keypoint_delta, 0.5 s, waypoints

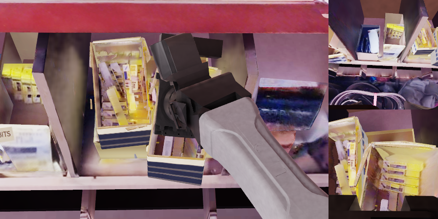R 17 700 405, -13 82 55, 99 16 -1, 19. L -258 516 163, -5 69 73, 100 0 7, 73. Camera 829, 1 84 54, 100 -1 0

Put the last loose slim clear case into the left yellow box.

R500501504498507487506509483 L500500500500501500500501500
